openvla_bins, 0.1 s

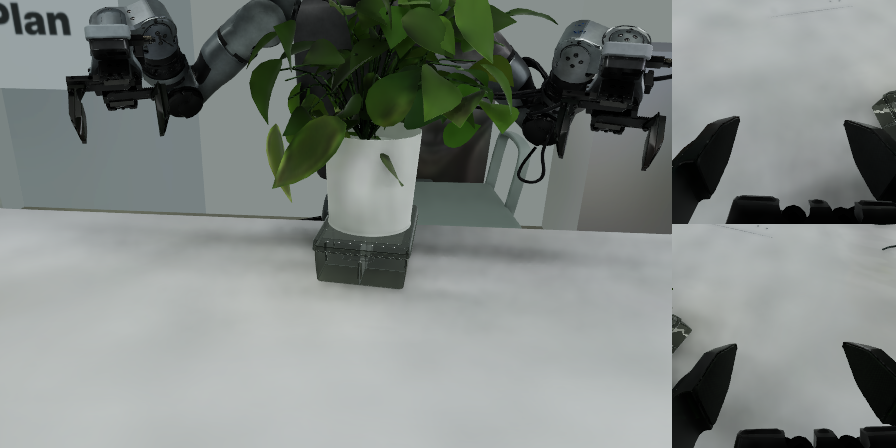R -257 -111 688, 25 85 -47, -96 14 -25, 82. L 305 -78 653, -37 81 -45, -91 -21 37, 82. Camera 327, 1 -93 -36

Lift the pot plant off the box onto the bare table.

136 129 132 128 122 126 255 122 127 133 127 133 131 255
